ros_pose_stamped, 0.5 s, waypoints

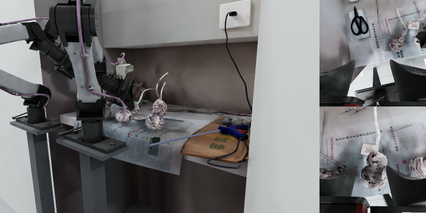R 239 -86 80, 85 -13 -51, -15 -99 1, 71. L 176 167 188, 79 -17 -59, -21 -98 0, 86. Camera -408 -727 258, 79 58 -20, 59 -81 0
right_pose: {position: {x: 0.2385, y: -0.0859, z: 0.0800}, orientation: {x: 0.865, y: -0.065, z: 0.495, w: 0.040}}
right_gripper: {position: 0.0712}
left_pose: {position: {x: 0.1764, y: 0.1673, z: 0.1876}, orientation: {x: 0.888, y: -0.095, z: 0.448, w: 0.046}}
left_gripper: {position: 0.0857}

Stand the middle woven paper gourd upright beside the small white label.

right_pose: {position: {x: 0.2263, y: -0.0844, z: 0.0937}, orientation: {x: 0.868, y: -0.061, z: 0.492, w: 0.040}}
right_gripper: {position: 0.0713}
left_pose: {position: {x: 0.1765, y: 0.1674, z: 0.1876}, orientation: {x: 0.888, y: -0.095, z: 0.448, w: 0.046}}
left_gripper: {position: 0.0870}
